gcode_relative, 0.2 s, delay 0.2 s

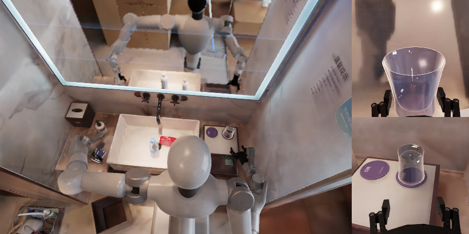R 350 -335 178, 92 24 -31, 26 -97 0, 71. L 263 633 39, 1 -1 -100, -28 -96 0, 70. Camera -194 43 1387, 53 3 -85, 7 -100 1

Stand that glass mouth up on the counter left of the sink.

T2 G91 G1 X0.6 Y-0.2 Z-0.2 A0.0 B0.3 C-0.1 S70.6
